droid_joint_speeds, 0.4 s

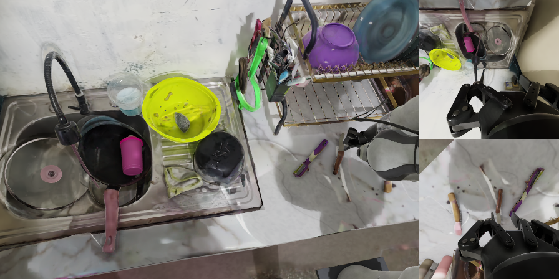R joints -18 -10 3 -167 -5 166 22, 369 -475 97, 14 -5 -99, 55 84 3, 48. L joints 1 -64 9 -161 2 127 5, 350 434 400, 49 -3 -87, 1 100 -3, 87. Camera 127 58 794, 43 -14 -89, -17 -98 7

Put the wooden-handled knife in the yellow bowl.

[-0.02, 0.01, 0.02, 0.00, 0.01, 0.01, -0.01, 0.45, 0.00, 0.00, 0.00, 0.00, 0.00, 0.00, 0.00, 0.00]
